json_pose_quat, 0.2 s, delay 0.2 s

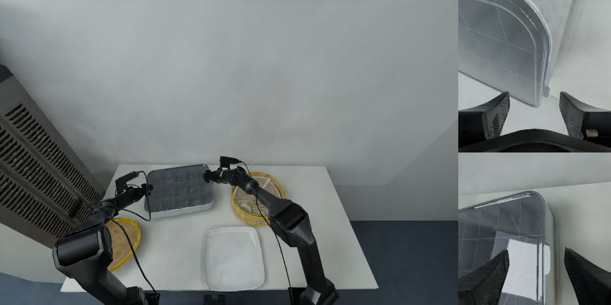R 484 55 120, 50 45 -74, 19 -89 -42, 64. L 424 361 106, 74 -20 -65, -14 89 -43, 63. Camera -82 17 897, 68 -4 -73, -3 -100 3
{"right": {"position": [0.484, 0.055, 0.120], "rotation": [0.233, -0.931, -0.032, -0.278], "gripper": 0.064}, "left": {"position": [0.424, 0.361, 0.106], "rotation": [0.382, -0.154, 0.894, -0.176], "gripper": 0.063}}

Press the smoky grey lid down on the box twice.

{"right": {"position": [0.487, 0.050, 0.112], "rotation": [0.233, -0.930, -0.029, -0.283]}, "left": {"position": [0.424, 0.383, 0.094], "rotation": [0.394, -0.178, 0.889, -0.150], "gripper": 0.064}}
